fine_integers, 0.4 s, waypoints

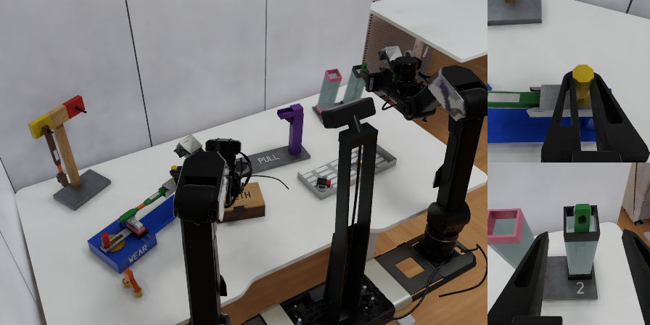R 433 -422 196, 96 -23 -13, -24 -97 -1, 59. L 384 224 124, 88 35 -33, 37 -93 1, 14. Camera -504 504 922, 68 -36 -65, -48 -88 -1
43260,-42223,19619,22357,-2751,19678,5936,38425,22425,12367,-23600,-4645,-16781,1425

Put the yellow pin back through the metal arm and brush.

43256,-42222,19637,22342,-2748,19696,5988,38429,22417,11131,-23681,-4528,-16696,0
